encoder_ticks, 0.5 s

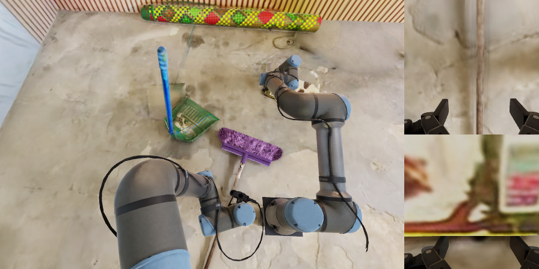R joints -89 -166 -49 -47 105 -241, 872 -367 7, 12 24 -96, -89 46 0, 88. L joints -162 -109 -140 -25 94 -53, 5 -71 132, 6 6 -100, -33 -94 -8, 87. Camera -43 51 1183, 40 2 -92, 4 -100 0
1030,160,1496,1519,3240,-689,88,207,810,457,1762,3118,1448,87

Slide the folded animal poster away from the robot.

1019,195,1424,1537,3249,-756,88,207,810,457,1762,3118,1448,87
